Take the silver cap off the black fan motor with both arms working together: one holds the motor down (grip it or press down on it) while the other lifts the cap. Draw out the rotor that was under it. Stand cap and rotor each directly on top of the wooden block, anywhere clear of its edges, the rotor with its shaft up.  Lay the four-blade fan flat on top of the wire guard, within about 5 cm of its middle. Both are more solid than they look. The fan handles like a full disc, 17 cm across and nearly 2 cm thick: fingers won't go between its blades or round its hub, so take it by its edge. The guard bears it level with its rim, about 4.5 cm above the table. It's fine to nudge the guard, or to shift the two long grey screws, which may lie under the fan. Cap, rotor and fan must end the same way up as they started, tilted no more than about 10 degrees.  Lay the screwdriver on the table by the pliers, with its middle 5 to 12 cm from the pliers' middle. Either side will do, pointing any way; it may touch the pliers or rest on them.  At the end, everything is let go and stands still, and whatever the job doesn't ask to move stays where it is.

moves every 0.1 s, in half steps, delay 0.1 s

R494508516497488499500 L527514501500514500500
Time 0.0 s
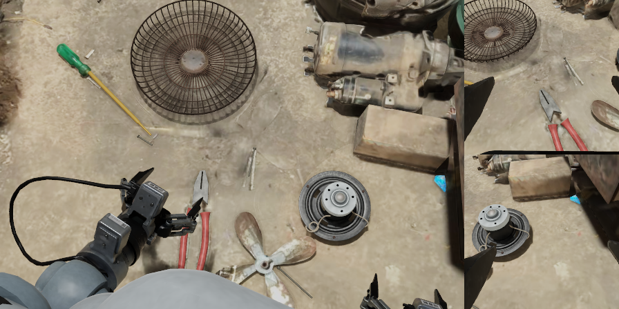C572 R574748273519560578597502475102e545671132 L478745315542557571586501448102e398670195

R489516529497476499500 L553528504500530500500
R490518540497472497500 L562536506500536500500
R489522538497472497500 L561536507500536500500
R487520539497472499500 L562536504502536499500
R491522537497472497500 L561536507502536499500
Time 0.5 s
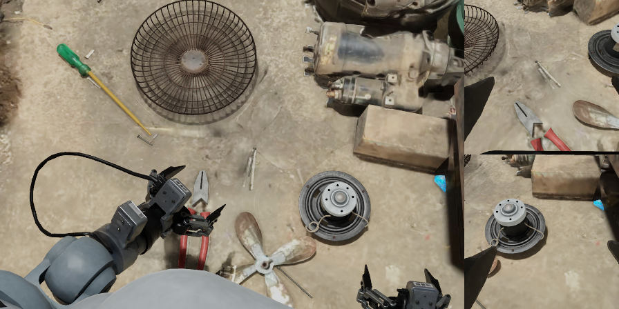C572 R570753281501562578600501498102e558676137 L493752316561557555567501426102e394677209

R491520537497472497500 L561540507500536500500
R491520537497472497500 L560538510500534500500
R489522538497470497500 L561538509500536500500
R490522540497472497500 L562536506502536499500
R492522539497472497500 L560536510502534499500
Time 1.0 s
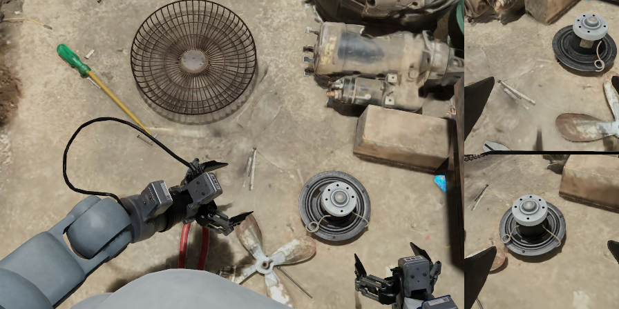C572 R567758290482564574597499524102e574682148 L510761316576556533540500408102e395685231

R492520539495472498500 L561540507500536500500
R494522538497472497495 L560538510500536500495
R493520541497472497495 L561538512501536502495
R491522537497472497500 L560538510501534502500
R493520541497472497500 L561536509502534499500
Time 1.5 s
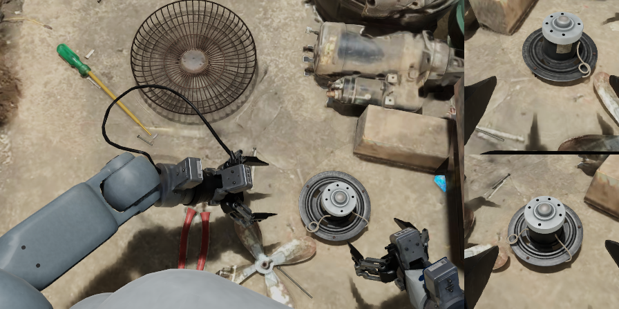C572 R563763299465567565588499548097e586686163 L525769317583555507508500400097e404693252

R493520536497474497500 L557536509500532500500
R495514533497478497500 L546532509500526500500
R497514526497482497500 L537526509500522500500
R500508515499490498500 L518518505500512500500
R500506513500492500500 L514514507500510500500
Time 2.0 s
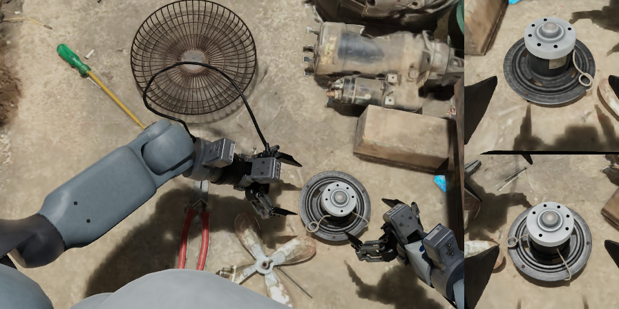C572 R561767306456570556578499562097e593688177 L537775318583554489486500401097e417697267

R494506511498492501500 L516516501499512503500
R498504514499492498500 L520512504501510502500
R497504512500492500500 L517508503500508500500
R496504511500494500500 L512512501500508500500
R498504510500496500500 L512510501500508500500
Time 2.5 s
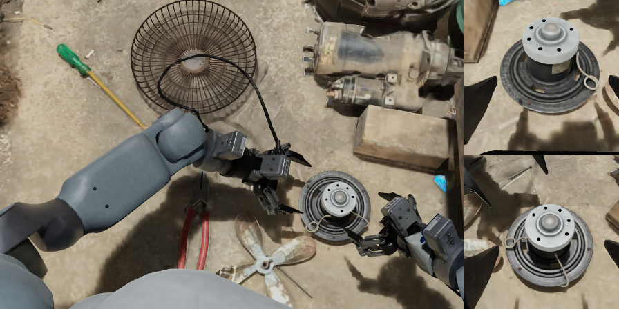C572 R560768308452570553574500568097e594689182 L541778318582555482478500402097e423698272

R495504509500494500500 L512510501500508500500
R495504509498494501500 L512510501500508500500
R497502508 L507506501
R500500504 L501504502
hold
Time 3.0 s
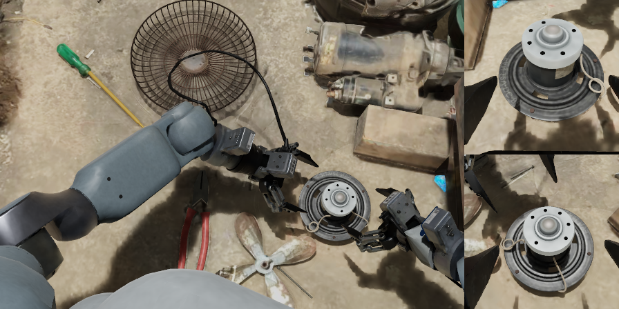C572 R560769309450571550571500570097e594690185 L543779318581554478474500404097e428698276

hold
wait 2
R487516515 L523516492
R475534527 L546532485
R469542532 L559538479
R472542531 L552540483
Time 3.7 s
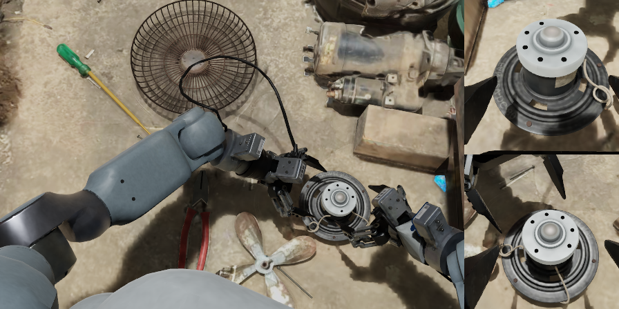C572 R556774313450570550571500570097e592692189 L550784315581554477473500404097e434699276

R479534525499500498483 L539534489501498502483
R482526519500500500483 L532526492500498500483
R494514511502500499460 L514514498500500500460
R500506504500500500468 L503506501498500501468e502496510
R503500501500500500479 L497502503500500500478
